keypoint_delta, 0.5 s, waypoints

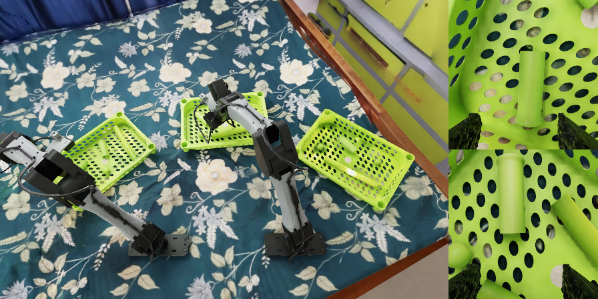R -62 894 629, -32 88 35, 74 0 67, 60. L -608 885 425, 7 96 28, 92 5 -40, 59. Camera 966, -2 88 48, 100 2 0

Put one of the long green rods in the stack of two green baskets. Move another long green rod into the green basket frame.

R485512513497494509487493506 L501508501502498497511503496
